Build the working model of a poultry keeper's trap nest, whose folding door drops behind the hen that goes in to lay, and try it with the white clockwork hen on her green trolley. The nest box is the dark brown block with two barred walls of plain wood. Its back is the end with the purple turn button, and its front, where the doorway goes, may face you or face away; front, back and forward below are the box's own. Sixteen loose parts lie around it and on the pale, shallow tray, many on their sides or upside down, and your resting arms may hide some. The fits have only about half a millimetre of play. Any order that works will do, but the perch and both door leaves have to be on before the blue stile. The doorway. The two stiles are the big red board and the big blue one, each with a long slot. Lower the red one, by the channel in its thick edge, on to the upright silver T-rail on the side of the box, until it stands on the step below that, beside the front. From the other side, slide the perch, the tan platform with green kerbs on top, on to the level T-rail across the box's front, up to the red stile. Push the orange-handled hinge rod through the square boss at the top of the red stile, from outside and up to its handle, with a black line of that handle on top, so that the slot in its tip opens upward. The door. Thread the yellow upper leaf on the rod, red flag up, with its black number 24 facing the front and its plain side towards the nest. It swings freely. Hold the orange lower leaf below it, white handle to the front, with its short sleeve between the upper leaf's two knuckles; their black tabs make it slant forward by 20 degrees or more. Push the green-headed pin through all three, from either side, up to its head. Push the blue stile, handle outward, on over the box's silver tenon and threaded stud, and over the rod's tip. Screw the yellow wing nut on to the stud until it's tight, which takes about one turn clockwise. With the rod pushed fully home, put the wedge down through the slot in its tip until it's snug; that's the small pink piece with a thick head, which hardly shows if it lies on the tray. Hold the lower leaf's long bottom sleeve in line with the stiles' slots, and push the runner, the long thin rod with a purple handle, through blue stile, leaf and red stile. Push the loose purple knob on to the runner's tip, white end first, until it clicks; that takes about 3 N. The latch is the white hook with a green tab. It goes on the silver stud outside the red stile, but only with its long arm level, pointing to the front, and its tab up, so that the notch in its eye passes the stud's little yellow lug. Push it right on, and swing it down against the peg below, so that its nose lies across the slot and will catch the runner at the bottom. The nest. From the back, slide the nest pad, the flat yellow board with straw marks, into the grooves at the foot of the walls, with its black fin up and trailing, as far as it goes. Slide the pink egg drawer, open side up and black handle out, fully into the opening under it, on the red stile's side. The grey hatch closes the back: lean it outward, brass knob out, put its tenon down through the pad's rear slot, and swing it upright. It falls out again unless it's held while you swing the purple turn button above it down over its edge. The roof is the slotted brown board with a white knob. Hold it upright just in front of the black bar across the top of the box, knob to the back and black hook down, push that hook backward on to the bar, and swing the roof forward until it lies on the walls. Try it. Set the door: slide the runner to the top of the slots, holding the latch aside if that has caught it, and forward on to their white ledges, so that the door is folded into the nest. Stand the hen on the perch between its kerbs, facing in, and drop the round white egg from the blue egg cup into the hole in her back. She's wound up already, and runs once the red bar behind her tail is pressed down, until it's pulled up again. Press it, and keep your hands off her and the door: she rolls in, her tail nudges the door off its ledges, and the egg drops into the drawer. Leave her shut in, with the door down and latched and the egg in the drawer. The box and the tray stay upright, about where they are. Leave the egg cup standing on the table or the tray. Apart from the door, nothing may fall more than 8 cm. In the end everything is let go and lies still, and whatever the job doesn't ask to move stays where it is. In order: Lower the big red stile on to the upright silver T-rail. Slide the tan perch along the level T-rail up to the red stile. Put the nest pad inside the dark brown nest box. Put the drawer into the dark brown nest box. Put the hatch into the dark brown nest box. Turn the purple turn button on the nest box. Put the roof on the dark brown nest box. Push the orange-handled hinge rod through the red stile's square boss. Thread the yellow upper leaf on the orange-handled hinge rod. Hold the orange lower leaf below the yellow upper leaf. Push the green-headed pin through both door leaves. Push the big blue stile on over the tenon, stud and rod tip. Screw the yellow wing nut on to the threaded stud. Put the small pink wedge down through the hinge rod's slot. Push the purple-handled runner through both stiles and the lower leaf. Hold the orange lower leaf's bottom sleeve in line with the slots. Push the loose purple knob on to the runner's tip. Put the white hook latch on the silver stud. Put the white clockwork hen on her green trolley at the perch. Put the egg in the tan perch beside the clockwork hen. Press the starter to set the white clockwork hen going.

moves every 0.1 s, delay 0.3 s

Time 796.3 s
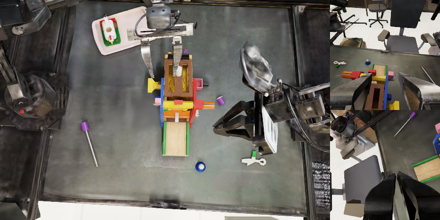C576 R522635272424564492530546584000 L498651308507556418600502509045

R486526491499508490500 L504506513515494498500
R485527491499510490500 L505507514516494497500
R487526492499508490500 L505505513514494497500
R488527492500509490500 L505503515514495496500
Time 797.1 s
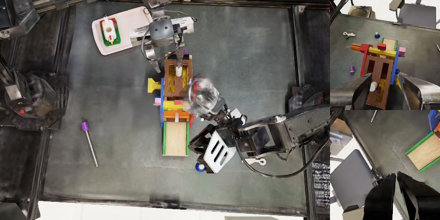C576 R512657266444583504560537571000 L502660318517580443598494521045

R493528493502510492500 L506497519514495494500
R493529494503510492500 L506495520515495494500
R494530494503511492500 L507493521516495493500
R495528494504510493500 L507492519514495493500
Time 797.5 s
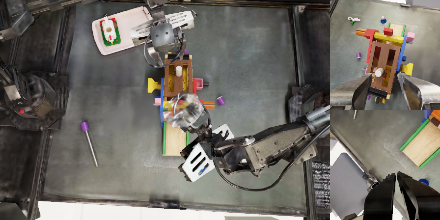C576 R509669263455589512573528563000 L503662324522588458596487523045

R497530494505511493500 L507490520514496493500
R498531495505512494500 L507489522515496492500
R499529495505511494500 L506487522514496492500
R500529496505511494500 L507485521514496492500
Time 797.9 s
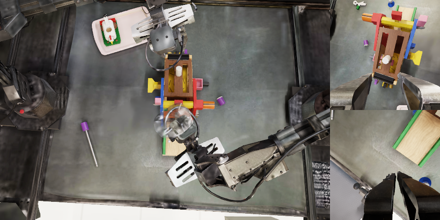C576 R507682261467592521583518552000 L505662330529592475594477524045

R501530497506512495500 L507484521515496492500
R502528497506510495500 L507483520514497492500
R502524498506508496500 L507481519514498491500
R501519500506507498500 L507480519514497491500
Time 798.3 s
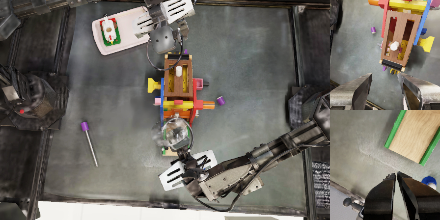C576 R507696260479593530592508539000 L507659338535593492592467522045

R501516502505506499500 L507479517513497491500
R500508502504504500500 L505483513509498493500
R499503502 L505483511508499493500
R499501502 L504483510508499494500
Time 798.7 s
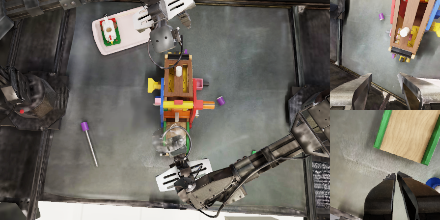C576 R508707260487592538595501530000 L509655344542590507589457518045

R499499502 L504483509507499494500
R499499503 L503484507506498494500
R500499505 L503484508506498494500
R501500506 L503484507506499494500
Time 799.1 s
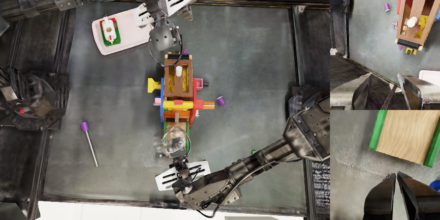C576 R508710260488591539596500529000 L510653347546588514587453513045

R501501507 L503484507506499495500
R502500506 L502487506504499495500
R502498507 L502488504503498496500
R502496506 L501490503502498497500
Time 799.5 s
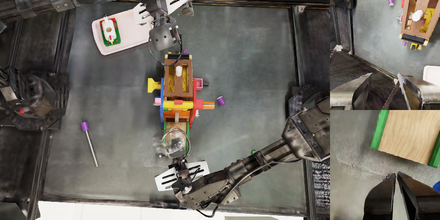C576 R507712259487591538596501529000 L511650349549585520585449510045

R502495506 L501491502501499497500
R502495506 L501491502
R502495506 L501491502
R502495506 L501491502501499497500
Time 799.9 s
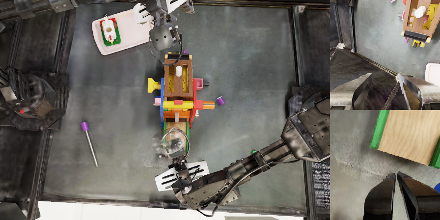C576 R507713259487591538596501529000 L511650349549584521585448510045

R502495507 L500491503
R501495505 L500491503
R501494503 L500491503
R501494501 L500491503
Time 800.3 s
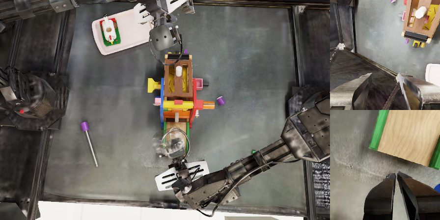C576 R508713260487591539596500529000 L512650349550584521585448510045

R500493502 L500492502
R500493501 L501491503
R499494502 L500491503
R500493501 L501491503
R500494501 L501491503
R500494501 L500491503
R499493501 L501491503
R499493500 L500491503
R499493500 L500491503
R499493500 L501491502
R499493500 L501491503
R499493501 L500490502501499497500
R499494501 L500491503
R499493500 L500491503
R499493500 L501491503
R499493500 L504479510507499493500
R499493501 L508468516514500489500
R499493500 L509458518519501486500
R499494501 L509455516520501485500
